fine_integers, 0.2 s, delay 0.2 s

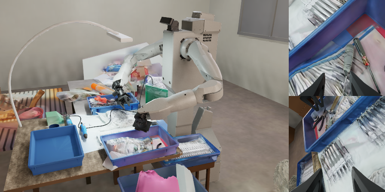R 498 90 161, -8 87 -49, 73 -28 -62, 41. L 476 397 114, -25 -56 -79, -78 60 -18, 34. Camera 956 1765 876, -32 -88 -34, -94 34 0
49827,9015,16087,-19108,-8849,-4179,4056,47617,39702,11381,10807,-23513,5860,3384

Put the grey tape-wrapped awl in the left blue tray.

done
